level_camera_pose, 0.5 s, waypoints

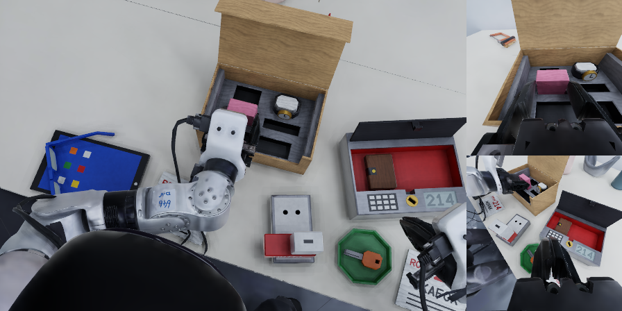R 222 541 83, -42 62 66, 85 2 52, 0. L 12 608 267, 25 32 91, 96 0 -27, 46. Camera 669, 0 95 31, 100 0 0
R556635271458562566585502552000 L503652317525532591596500473046

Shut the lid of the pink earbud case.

L503655316525533591596501473000
